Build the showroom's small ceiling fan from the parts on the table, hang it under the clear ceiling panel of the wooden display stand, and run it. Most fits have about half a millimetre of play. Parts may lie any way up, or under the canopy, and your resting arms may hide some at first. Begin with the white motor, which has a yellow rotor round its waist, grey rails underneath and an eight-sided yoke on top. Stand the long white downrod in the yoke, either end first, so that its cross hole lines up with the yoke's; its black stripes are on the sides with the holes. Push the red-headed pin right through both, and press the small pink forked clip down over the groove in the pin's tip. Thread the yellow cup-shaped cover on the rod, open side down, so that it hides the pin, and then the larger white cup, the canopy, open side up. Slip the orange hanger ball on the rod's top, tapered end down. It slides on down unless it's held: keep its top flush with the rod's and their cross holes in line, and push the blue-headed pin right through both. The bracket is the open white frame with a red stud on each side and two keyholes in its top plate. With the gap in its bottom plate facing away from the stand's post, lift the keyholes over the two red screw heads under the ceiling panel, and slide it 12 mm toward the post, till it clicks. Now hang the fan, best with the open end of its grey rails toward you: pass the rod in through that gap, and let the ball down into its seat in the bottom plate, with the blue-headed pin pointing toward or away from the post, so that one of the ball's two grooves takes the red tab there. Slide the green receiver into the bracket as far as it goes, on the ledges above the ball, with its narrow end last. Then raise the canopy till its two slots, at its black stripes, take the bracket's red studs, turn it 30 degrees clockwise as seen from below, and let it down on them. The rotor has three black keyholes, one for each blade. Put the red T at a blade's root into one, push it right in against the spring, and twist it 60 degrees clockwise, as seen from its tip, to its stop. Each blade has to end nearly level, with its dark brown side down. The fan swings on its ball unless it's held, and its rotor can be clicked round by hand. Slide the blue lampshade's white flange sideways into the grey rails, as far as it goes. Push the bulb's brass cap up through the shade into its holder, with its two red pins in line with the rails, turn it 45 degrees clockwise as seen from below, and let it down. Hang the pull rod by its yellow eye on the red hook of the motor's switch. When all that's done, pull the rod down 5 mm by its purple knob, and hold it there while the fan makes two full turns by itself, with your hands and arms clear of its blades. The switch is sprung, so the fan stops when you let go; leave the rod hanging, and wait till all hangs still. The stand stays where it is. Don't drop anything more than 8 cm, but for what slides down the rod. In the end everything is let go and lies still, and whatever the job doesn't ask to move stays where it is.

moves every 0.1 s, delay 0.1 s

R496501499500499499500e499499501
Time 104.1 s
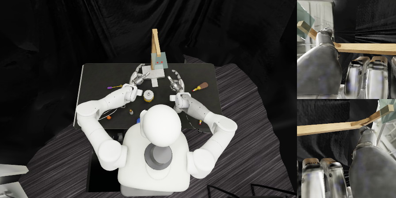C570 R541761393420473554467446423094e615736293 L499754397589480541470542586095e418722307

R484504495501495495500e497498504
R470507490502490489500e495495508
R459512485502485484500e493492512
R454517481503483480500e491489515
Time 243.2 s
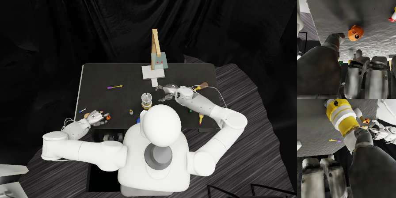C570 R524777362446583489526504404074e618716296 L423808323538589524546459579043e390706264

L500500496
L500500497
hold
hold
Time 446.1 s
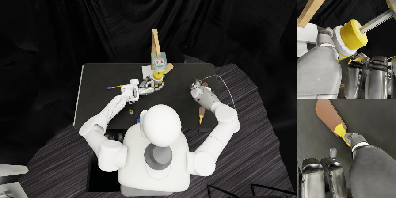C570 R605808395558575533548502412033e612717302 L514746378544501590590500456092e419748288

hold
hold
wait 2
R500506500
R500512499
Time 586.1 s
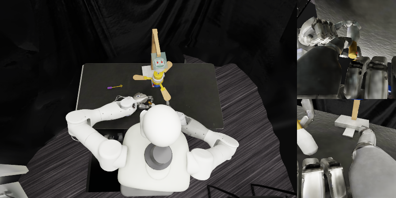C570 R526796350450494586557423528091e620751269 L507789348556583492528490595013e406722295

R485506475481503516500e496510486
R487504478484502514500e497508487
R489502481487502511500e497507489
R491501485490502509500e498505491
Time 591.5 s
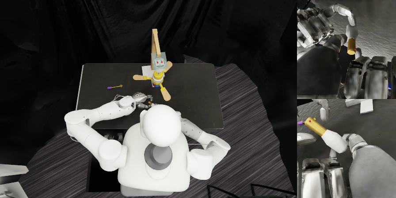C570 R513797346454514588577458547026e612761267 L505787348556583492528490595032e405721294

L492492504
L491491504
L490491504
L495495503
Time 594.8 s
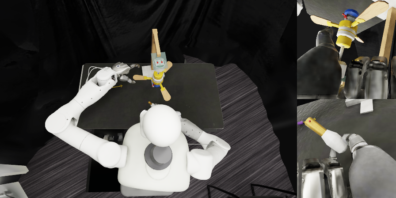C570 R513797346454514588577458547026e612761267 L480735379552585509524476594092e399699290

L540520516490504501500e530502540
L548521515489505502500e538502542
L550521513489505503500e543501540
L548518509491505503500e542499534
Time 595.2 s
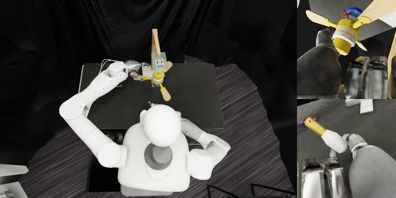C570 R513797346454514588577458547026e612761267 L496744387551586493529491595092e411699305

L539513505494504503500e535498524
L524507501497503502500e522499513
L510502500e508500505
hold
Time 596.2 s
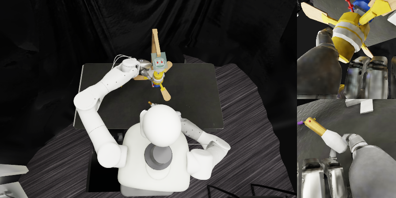C570 R513797346454514588577458547026e612761267 L510749389547587483534500594092e424699315

L504505498
L504504498
L504503499500499501500
L503503499
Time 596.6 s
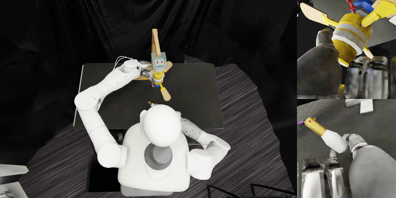C570 R513797346454514588577458547026e612761267 L512751388547587483534500594092e425700316

L502503498
L502503499
L503503499
L503503499
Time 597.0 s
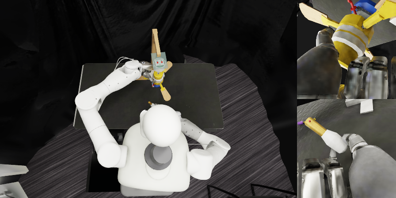C570 R513797346454514588577458547026e612761267 L513752387547587483533500594092e425700316

L503503499
L503504499
L503504498
L501502499
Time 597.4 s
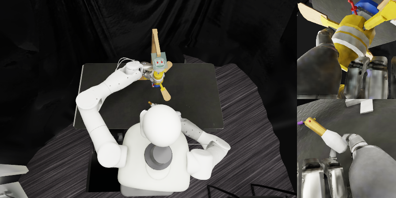C570 R513797346454514588577458547026e612761267 L515753387547587483533500594092e426701316

L501501500
L502502499
L502503499500500500488
L501502500499500500488
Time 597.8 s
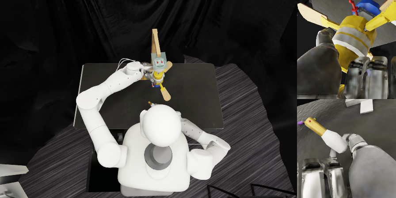C570 R513797346454514588577458547026e612761267 L515754386547587483533500594090e426701316

L501501500500499500460
L501501499500500500460
L499501500500500500460
L499500500500500500460
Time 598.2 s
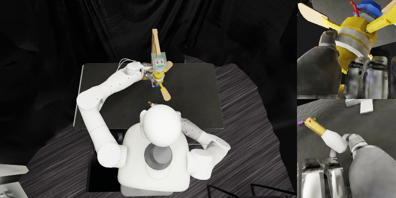C570 R513797346454514588577458547026e612761267 L516754386547587483533500594075e426701317

L500500500500500500460
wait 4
R500501502500501501490e499501501
R499502507500503503490e496502503
R497503513500506505490e492504505
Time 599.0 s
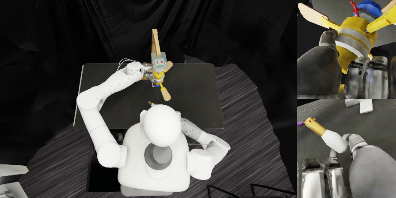C570 R513798347455513588579459546026e611761268 L516754386547587483533500594075e426702317

R495504519500509507490e489506508
R495505524501512508490e485507511
R496506527502514509490e483508512
R496506529502515510490e480508513
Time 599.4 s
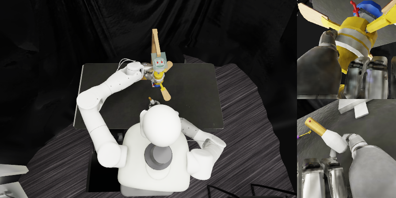C570 R511800356469509595589468533026e606764271 L516754386547587483533500594075e426702317

R498507531503517509490e477508515
R499507531504518509490e475507516
R501505530505518508490e474505516
R503504528506518507490e473504516
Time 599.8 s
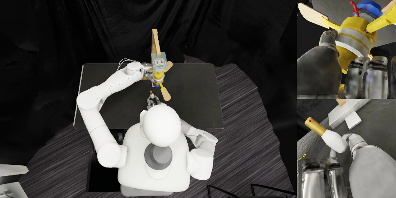C570 R511803369494501600598480506026e595767277 L516754386547587483533500594075e426702317

R505502525507519506490e472503516
R506499521508518505490e472501515
R507496518508517504490e473500514
R508494514509517502490e474499513
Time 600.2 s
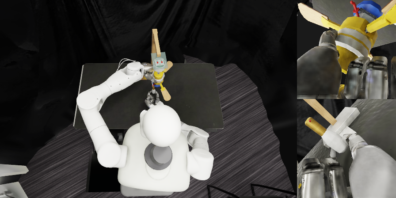C570 R513804380523491597597489476026e583768284 L516754386547587483533500594075e426702317

R507492511509515501490e475498512
R507490508509513500490e478497510
R507490505508511500490e482497508
R505490503507509500490e485497506
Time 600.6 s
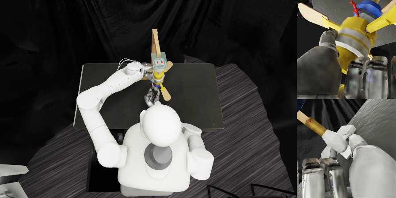C570 R517801385544479587589495454026e573767288 L516754386547587483533500594075e426702317

R503492502505507500490e488498505
R501495501503504500490e493498503
R500498500e498499501
hold
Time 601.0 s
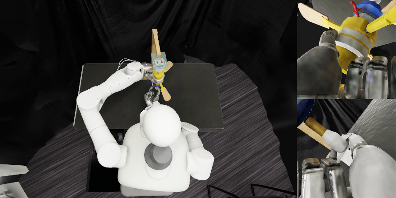C570 R518799386551474582584499446026e569766290 L516754386547587483533500594075e426702317

hold
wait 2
R501497501501499500490
R501494502502498500490
R501493502
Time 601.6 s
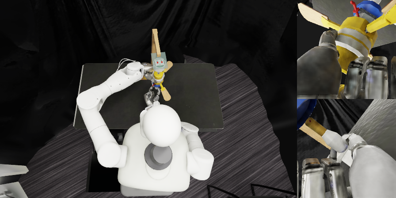C570 R518798386551473582585499447026e569766290 L516754386547587483533500594075e426702317

R500493502501499499490
R500492501
R500491500
R501491500e504503496
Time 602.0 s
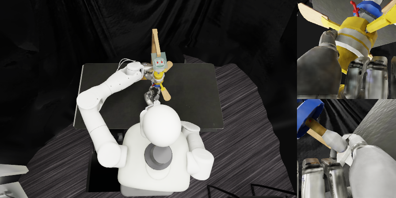C570 R518794386550471582586500448026e571765291 L516754386547587483533500594075e426702317

R501491500e503504495
R500496500
R500497500
R500497500
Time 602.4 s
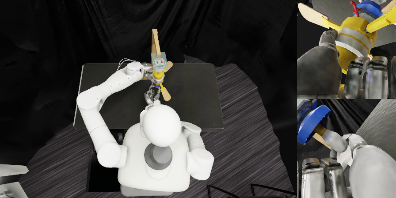C570 R518791386550471582585500448026e573766290 L516754386547587483533500594075e426702317

R501496500
R500496500
R500497501e499503496
R500497500e499504495
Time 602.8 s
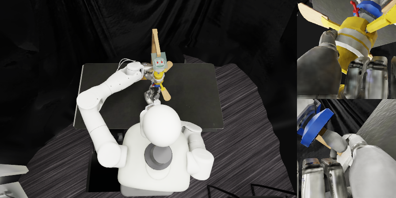C570 R518789386550471582585500448026e574765290 L516754386547587483533500594075e426702317

R500498499
R500497500
R500497500
R500496500
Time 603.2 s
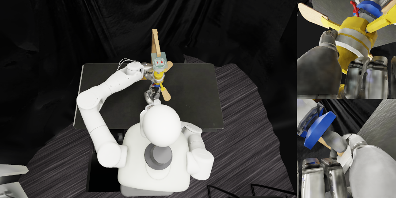C570 R518788386550472582585499448026e574766289 L516754386547587483533500594075e426702317

R500496500
hold
hold
hold
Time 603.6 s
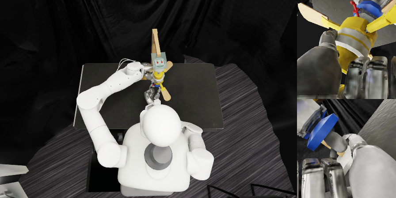C570 R518787386550471582585500448026e575766289 L516754386547587483533500594075e426702317

hold
R500498500
R500497500
R500496500
R500496500
R500496500
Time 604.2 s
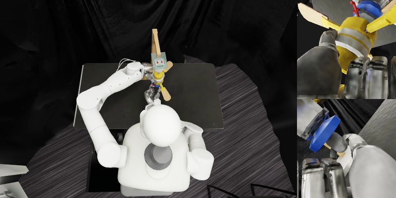C570 R518786386550471582585499448026e575766289 L516754386547587483533500594075e426702317

R500496500
Re499503496
Re498504496
hold
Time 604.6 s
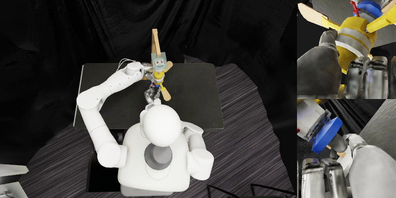C570 R519785386549471582585499448026e576766289 L516754386547587483533500594075e426702317

hold
hold
R500500500500492500490
R500501500500484500490
R501501500500483499490
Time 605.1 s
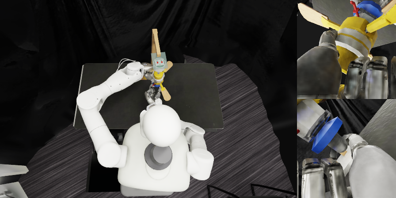C570 R518785386542472586590499456026e580766288 L516754386547587483533500594075e426702317

R501501500500483499490
R501501500500482500490
R501501500499482500490
R501501500499482499490
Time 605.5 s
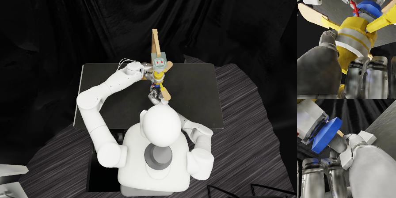C570 R519785386517472594598499482026e591763287 L516754386547587483533500594075e426702317

R500501500500482500490
R500501500500483500490
R500501499500483500490
R500501499499484500490
